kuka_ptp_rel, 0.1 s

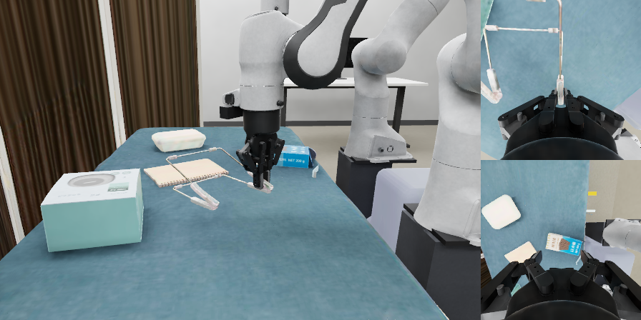R joints 0 -40 0 -153 0 113 45, 336 -250 303, 1 0 -100, -100 0 -1, 85. L joints -12 -1 6 -154 -1 152 -4, 404 208 90, -2 -1 -100, -72 -69 2, 13. Camera 467 909 360, -2 -95 -31, -100 2 0

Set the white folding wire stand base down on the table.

L: PTP_REL {A1 2.64, A2 1.45, A3 -0.91, A4 1.77, A5 -0.88, A6 -0.06, A7 -5.07}
L: GRIP(0.0)
